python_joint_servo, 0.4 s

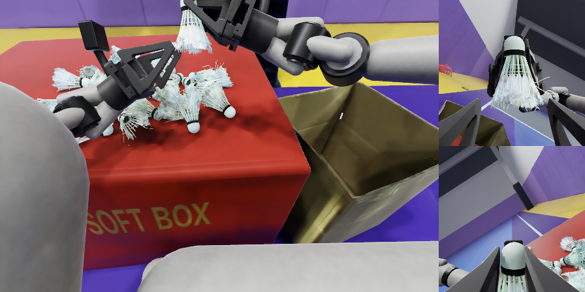R joints -77 51 -77 -117 117 -14 -36, 461 93 659, 20 93 31, 85 -1 -53, 23. L joints -53 89 -72 -124 115 -18 -72, 429 132 597, 27 -83 49, -87 0 49, 64. Torso joints 22. Base. Camera 61 59 750, 69 -2 -72, -2 -100 0
right.servo_j([-1.337, 0.899, -1.337, -2.044, 2.038, -0.252, -0.631])
right.gripper.move(0.023)
left.servo_j([-0.932, 1.548, -1.264, -2.166, 2.016, -0.307, -1.249])
left.gripper.move(0.064)
torso.move(0.022)
base.move(0.000, 0.000, 0.000)

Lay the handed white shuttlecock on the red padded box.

right.gripper.move(0.021)
left.servo_j([-0.935, 1.498, -1.246, -2.177, 2.016, -0.321, -1.186])
